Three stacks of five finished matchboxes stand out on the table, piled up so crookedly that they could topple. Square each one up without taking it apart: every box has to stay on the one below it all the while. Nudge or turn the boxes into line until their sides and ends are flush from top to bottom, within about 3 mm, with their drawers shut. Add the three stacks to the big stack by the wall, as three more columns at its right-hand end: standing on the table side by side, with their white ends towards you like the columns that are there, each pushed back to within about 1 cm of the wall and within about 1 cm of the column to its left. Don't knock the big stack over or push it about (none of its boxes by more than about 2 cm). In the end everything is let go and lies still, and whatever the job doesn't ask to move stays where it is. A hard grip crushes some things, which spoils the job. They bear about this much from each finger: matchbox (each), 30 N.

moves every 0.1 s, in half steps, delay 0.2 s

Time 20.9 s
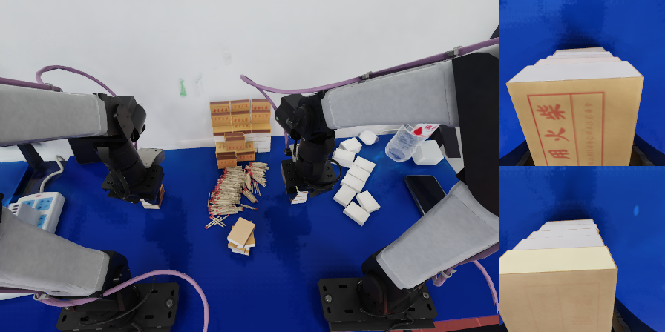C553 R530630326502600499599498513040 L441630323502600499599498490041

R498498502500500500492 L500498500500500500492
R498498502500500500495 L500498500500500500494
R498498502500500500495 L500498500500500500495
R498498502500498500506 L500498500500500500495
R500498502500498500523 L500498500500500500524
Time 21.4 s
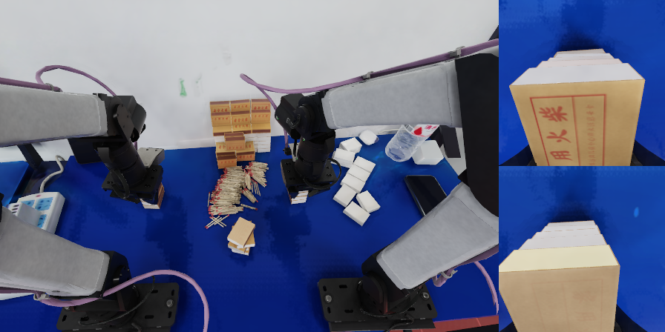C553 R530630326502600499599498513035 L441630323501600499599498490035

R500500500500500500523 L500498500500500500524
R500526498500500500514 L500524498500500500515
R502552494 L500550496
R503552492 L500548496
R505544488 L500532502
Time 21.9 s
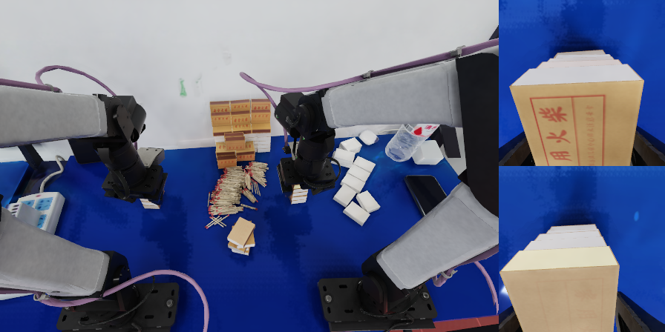C553 R529630327501600501599499513057 L441631323501600500599498490058

R504524494496500498495 L499512512504500502495
R504518494496500498495 L499508510502500502495
R505518490496500498492 L498508504500500500492
R507518488494500496492 L500508500498500500492
R507516488496500496492 L500506498498500500492
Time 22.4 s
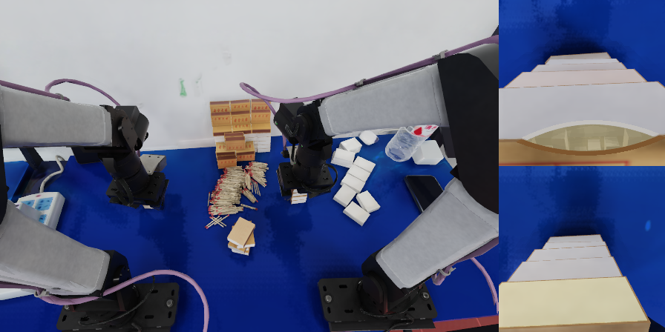C553 R529634327500600502599499513052 L441635322501600500599499490053

R505510490496500498492 L500504498498500500492
R504506494498500498492 L500504498498500500492
R502502498498500500492 L500502498498500500492
R500500500500500500492 L500502498500500500492
R500500498500500500493 L500500498500500500492
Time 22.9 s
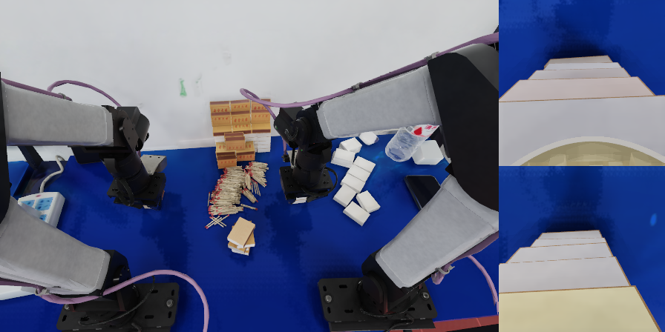C553 R530636326502600500599498513037 L441636323501600499599498490037

R500500500500500500495 L500500498500500500494
R500500500500500500495 L500500498500500500495
R500500500500500500506 L500500498500500500495
L500500498500500500506
hold
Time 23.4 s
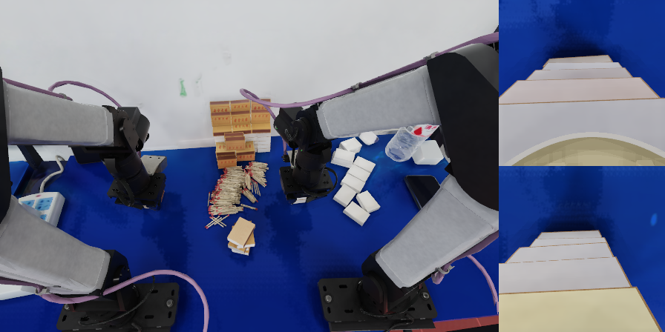C553 R530636326502600500599498513035 L441636323502600499599498490035

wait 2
R500500502500500500521 L500500504500500500522
R500500506500500500521 L501500508500500500522
R496500536500500500513 L502498538500500500513
R494500565 L506498568
R490494593 L508496596
R493490575 L507492580
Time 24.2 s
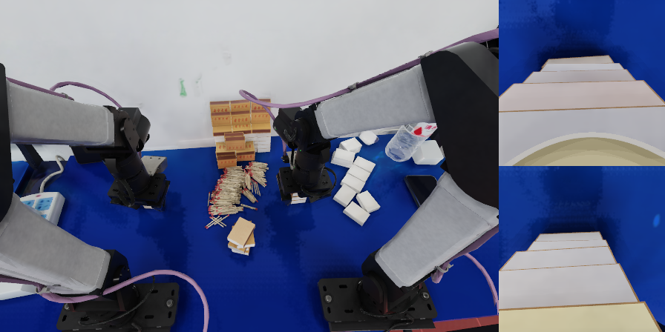C553 R529637327502600498599498513055 L441636324502600498599498490056

R499490540 L507492546
R503492510 L505494518
R504492506 L505494510
R504492506 L505494510
R504492506500498500495 L505496510500498500495
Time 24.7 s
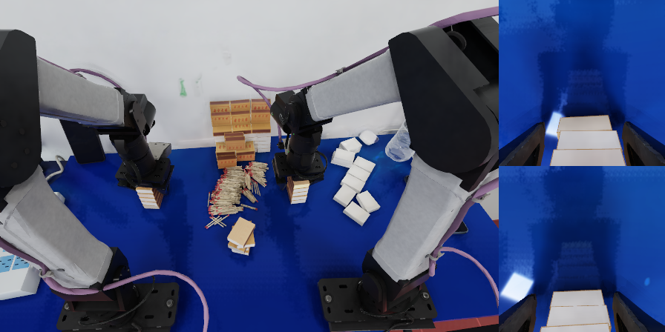C553 R528637337501600500599499513055 L441636334501600499599498489056

R503494508500500500495 L505496510500498500495
R501494508500500500492 L503496510500498500492
R500498504500500500492 L502498506500498500492
R500500500500500500492 L500500502500498500492
R502502498500500500492 L500500498500500500492
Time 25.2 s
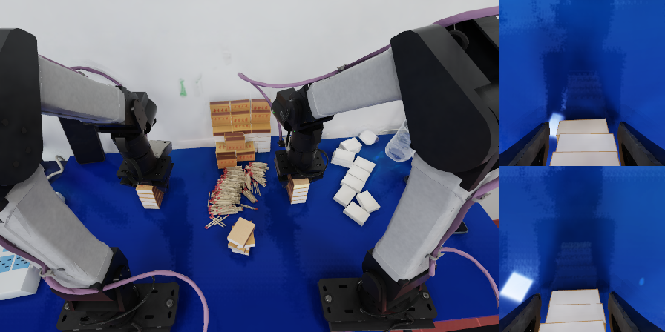C553 R528636338501600500599499513047 L441636335501600500599498490047

R502502498500500500492 L500500498500500500492
R500502498500500500492 L500500498500500500492
R500502498500500500492 L500500498500500500492
R500502498500500500493 L500500498500500500494
R500502498500500500495 L500500500500500500495
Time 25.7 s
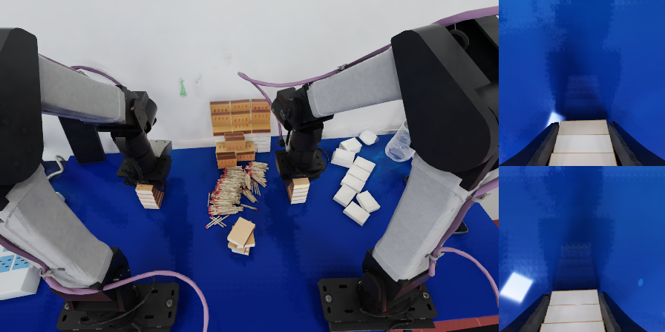C553 R528636338501600500599499513035 L441636335501600500600498490035

R500502498500500500495 L500500500500500500495
R500502498500500500517 L500500500500500500518
R500502498500500500517 L500500500500500500518
R501494490514500501510 L499492490514500499510
R501484482528500502500 L499484484528500498500
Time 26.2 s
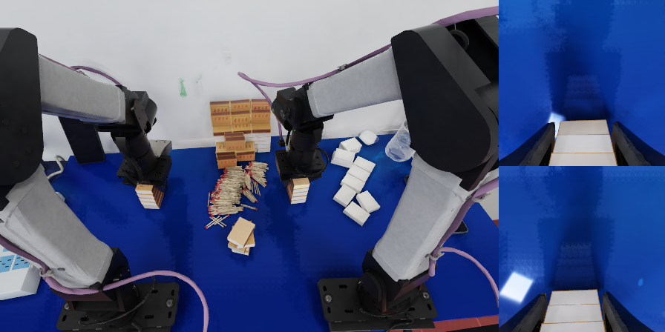C553 R528636338501600500599499513045 L441636335501600499600499490046

R503474480542500505500 L498476476542500497500
R496462496557502506500 L497470490554500495500
R494466504561504508500 L498478498558502494500
R493474508563504508500 L496486502560502492500
R493480510563506508500 L496490502560502494500
